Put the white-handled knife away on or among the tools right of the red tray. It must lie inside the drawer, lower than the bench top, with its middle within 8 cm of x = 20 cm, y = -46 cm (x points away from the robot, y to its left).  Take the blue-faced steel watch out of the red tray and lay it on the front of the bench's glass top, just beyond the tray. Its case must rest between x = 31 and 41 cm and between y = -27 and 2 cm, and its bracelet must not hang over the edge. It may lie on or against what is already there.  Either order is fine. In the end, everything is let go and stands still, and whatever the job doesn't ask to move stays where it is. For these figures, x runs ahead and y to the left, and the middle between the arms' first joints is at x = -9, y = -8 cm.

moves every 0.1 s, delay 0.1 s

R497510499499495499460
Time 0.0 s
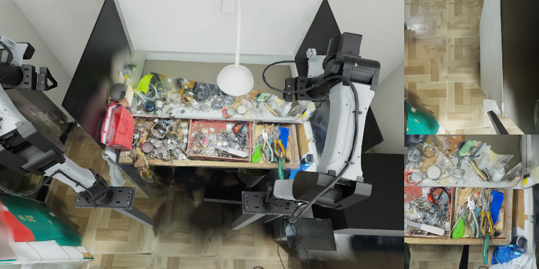C562 R582634361500588547600500500098 L376633368502588548600499497098

R494521498498491499460
R490530496499485498465
R487531494500481498482
R487522493501483499492
R486524495501481499500
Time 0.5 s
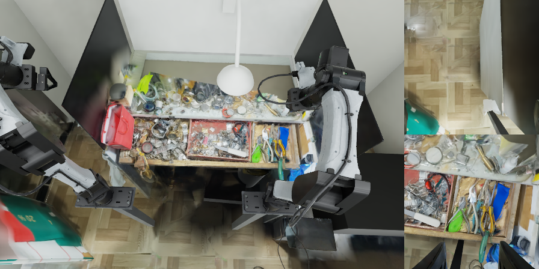C562 R580647359496591541599498513042 L376633368502588548600499497098

R485527496502480499500
R486524495501482499500
R484525495501480499500
R483527497502479499500
R484523497501481499500
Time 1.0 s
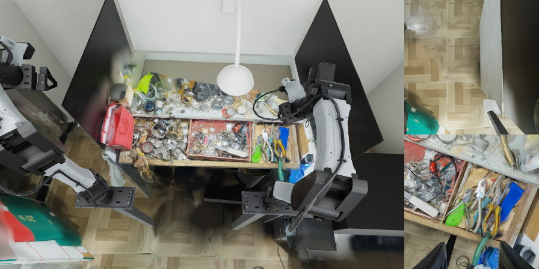C562 R577660357490593536594497533042 L376633368502588548600499497098

R483525496501480499500
R482528497501478499500
R484522497501481500500
R483522497501480500500
R482527499500477500500
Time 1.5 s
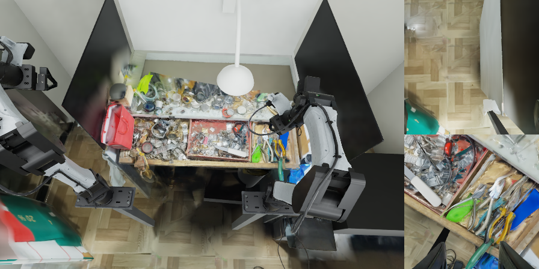C562 R572674355484594531583496556042 L376633368502588548600499497098

R484522498499482500500
R483525498499482500500
R482529499500482500500
R481531496498483501500
R479533495497482501500
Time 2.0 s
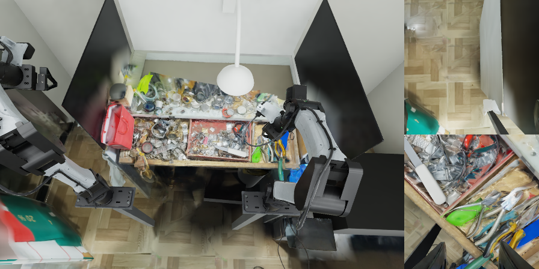C562 R568685354481595524570496572042 L376633368502588548600499497098

R477533497498481500500
R477531497498482501500
R477531496498482500500
R478529497498483500500
R479527496498484500500
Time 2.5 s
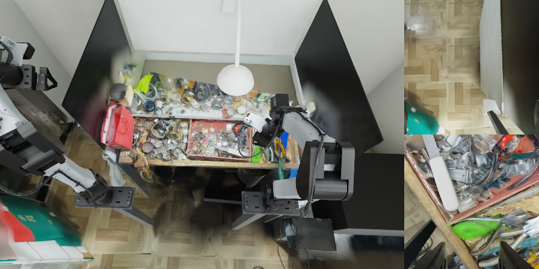C562 R560699353478596516552497586042 L376633368502588548600499497098

R486517496498489501500
R488513497499490501500
R488512499500491500500
R487514498499491500500
R489512498499492500500
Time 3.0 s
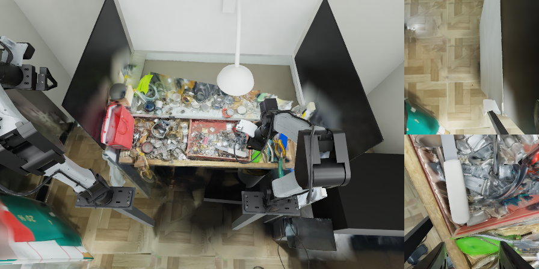C562 R554707351477597510538499593042 L376633368502588548600499497098

R492510499499494500500
R493509499499494500500
R493509499499494500500
R493508498500494500500
R493508499500495500500
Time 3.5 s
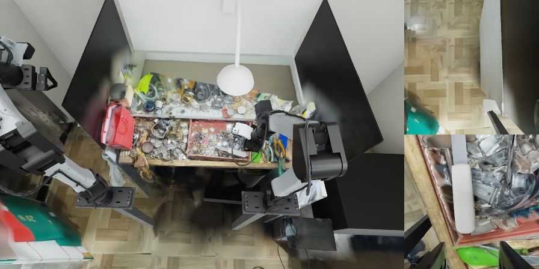C562 R553711351477597507532501595041 L376633368502588548600499497098

R494505499500496500500
R496503499
R497502500
R498501500
R498501500
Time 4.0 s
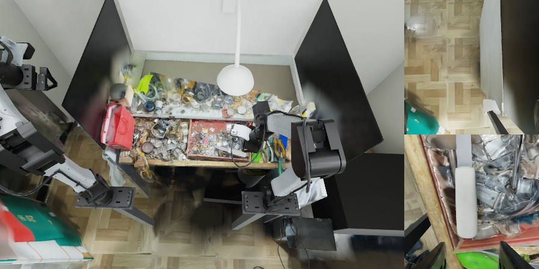C562 R552712351477597506529501596041 L376633368502588548600499497098

R498501500
R498501500
R498501499
hold
hold
hold
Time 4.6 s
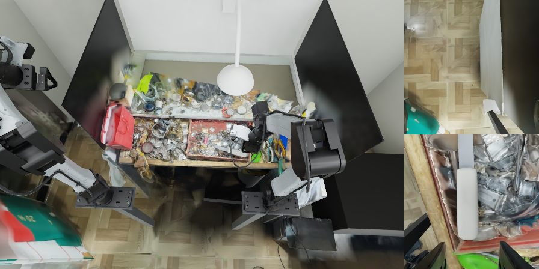C562 R551712350477597506528501596041 L376633368502588548600499497098

hold
hold
hold
hold
hold
